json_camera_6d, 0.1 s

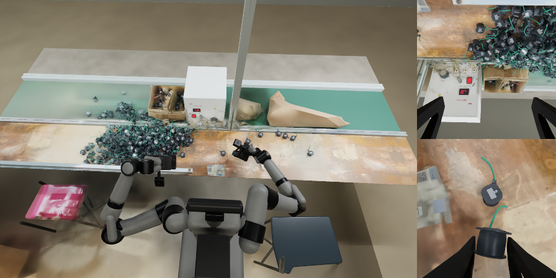R 174 91 1395, -61 16 77, 39 -79 47, 32. L -217 103 1083, 4 -5 100, -100 -3 4, 89. Camera 1326, -1 -52 -86
{"right": {"position": [0.174, 0.091, 1.395], "rotation": [-0.686, -0.593, -0.422, 0.393, -0.790, 0.470], "gripper": 0.032}, "left": {"position": [-0.217, 0.103, 1.083], "rotation": [-0.027, 0.998, 0.055, -0.999, -0.029, 0.036], "gripper": 0.089}}

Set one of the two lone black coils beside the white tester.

{"right": {"position": [0.191, 0.089, 1.397], "rotation": [-0.690, -0.584, -0.428, 0.379, -0.795, 0.474], "gripper": 0.026}, "left": {"position": [-0.217, 0.103, 1.083], "rotation": [-0.027, 0.998, 0.055, -0.999, -0.029, 0.036], "gripper": 0.089}}
